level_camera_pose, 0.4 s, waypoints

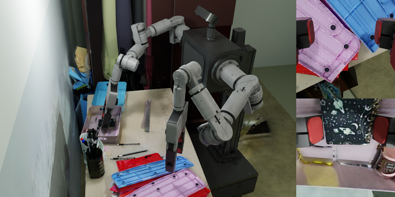R -267 1240 1553, -26 96 -1, 7 1 -100, 62. L 123 1089 1087, 0 100 1, 40 -1 92, 106. Camera 1261, 0 56 83, 100 0 0
R433810638474596499507501400062 L531772522500600501540499592106

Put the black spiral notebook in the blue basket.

R433809638474596499507501400050
